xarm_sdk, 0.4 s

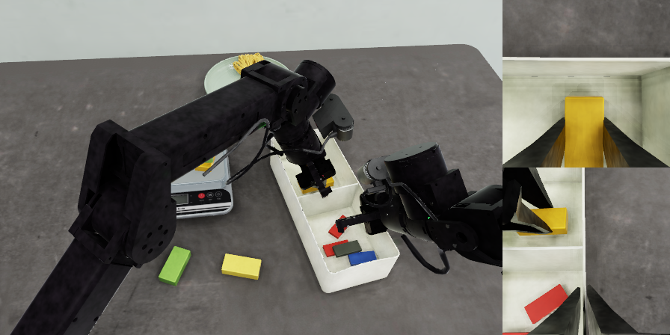R 301 -196 60, 67 12 -74, 18 -98 0, 5. L 388 -133 33, 7 -41 -91, -99 -17 0, 28. Camera -73 29 609, 65 -6 -76, -10 -100 0
right.set_servo_cartesian([301.0, -196.0, 59.7, -179.7, -42.6, 10.1])
right.set_gripper_position(46)
left.set_servo_cartesian([388.2, -132.6, 33.2, 179.8, -24.3, -80.2])
left.set_gripper_position(274)

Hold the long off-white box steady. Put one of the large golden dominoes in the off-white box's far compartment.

right.set_servo_cartesian([300.9, -195.9, 59.6, -179.7, -42.6, 10.1])
right.set_gripper_position(0)
left.set_servo_cartesian([387.8, -135.0, 30.2, 179.6, -24.7, -80.6])
left.set_gripper_position(0)
